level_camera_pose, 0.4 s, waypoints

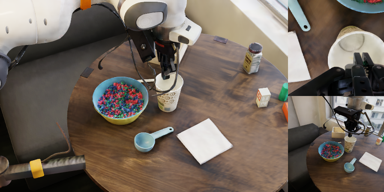R 65 919 904, 0 100 -1, -31 1 95, 7. Camera 1066, 0 75 67, 100 0 0
R516730476500600499469501595007

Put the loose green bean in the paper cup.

R519731477500600499468500595000
